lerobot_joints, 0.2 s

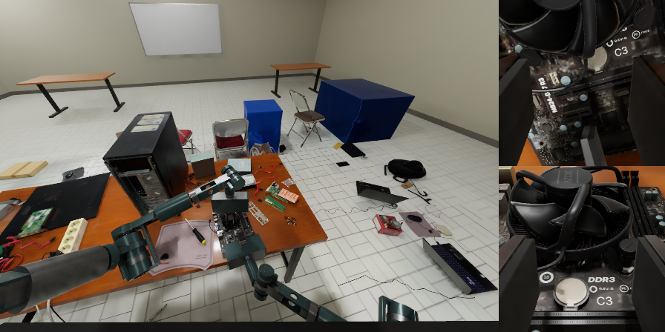R joints -82 95 31 -78 -59 42 72, 515 57 66, 88 32 -35, 33 -94 -1, 34. L joints -131 -103 148 -61 -28 96 -59, 563 85 107, -2 2 -100, 4 -100 -2, 33. Torso joints 140. Base. Camera 104 0 790, 78 0 -63, 0 -100 -1
{"right_j1.pos": -81.8, "right_j2.pos": 95.5, "right_j3.pos": 30.7, "right_j4.pos": -77.8, "right_j5.pos": -58.7, "right_j6.pos": 41.9, "right_j7.pos": 72.1, "right_grip.pos": 42, "left_j1.pos": -131.4, "left_j2.pos": -103.0, "left_j3.pos": 148.2, "left_j4.pos": -61.0, "left_j5.pos": -28.5, "left_j6.pos": 95.9, "left_j7.pos": -59.1, "left_grip.pos": 42, "t1.pos": 140.0, "forward.pos": 0.0, "left.pos": 0.0, "turn_left.pos": 0.0}

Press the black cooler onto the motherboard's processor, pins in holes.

{"right_j1.pos": -82.3, "right_j2.pos": 94.8, "right_j3.pos": 30.3, "right_j4.pos": -80.4, "right_j5.pos": -57.4, "right_j6.pos": 43.2, "right_j7.pos": 70.2, "right_grip.pos": 41, "left_j1.pos": -131.4, "left_j2.pos": -102.2, "left_j3.pos": 148.0, "left_j4.pos": -63.7, "left_j5.pos": -28.9, "left_j6.pos": 97.8, "left_j7.pos": -59.7, "left_grip.pos": 41, "t1.pos": 140.0, "forward.pos": 0.0, "left.pos": 0.0, "turn_left.pos": 0.0}
